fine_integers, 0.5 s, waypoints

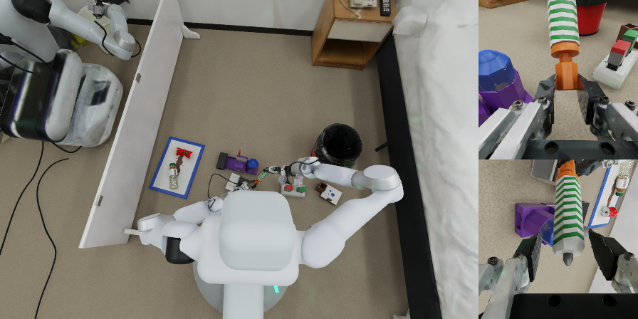R 401 -123 220, 15 67 -72, -3 73 68, 51. L 343 -63 157, 57 -76 -32, -80 -59 -2, 22. Camera 29 30 1491, 32 1 -95, 5 -100 0
40058,-12314,21974,357,27847,10931,5075,34324,-6340,15691,19627,-10099,14246,2228

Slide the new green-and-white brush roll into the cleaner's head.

39647,-14600,24398,388,27806,10913,5248,34074,-4632,15989,19741,-10150,14223,0
